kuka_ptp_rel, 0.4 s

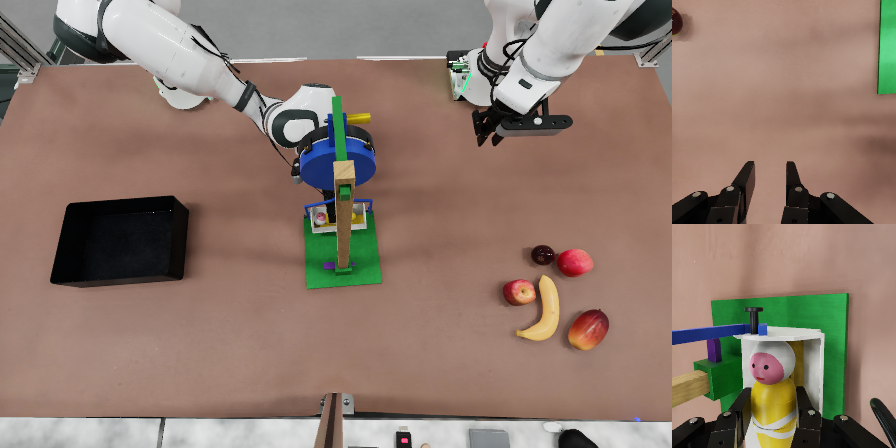R joints 14 45 43 -106 -97 133 -156, 486 0 76, 61 7 -79, -79 -6 -61, 40. L joints -22 -23 -2 -137 -1 114 -23, 395 362 316, -1 0 -100, 1 -100 0, 29. Camera 819 26 939, -33 -2 -94, 0 100 -2

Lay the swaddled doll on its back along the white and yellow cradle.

R: PTP_REL {A1 0.47, A2 0.55, A3 -0.65, A4 0.43, A5 -0.42, A6 0.27, A7 0.32}
R: GRIP(0.1)
L: GRIP(28.6)
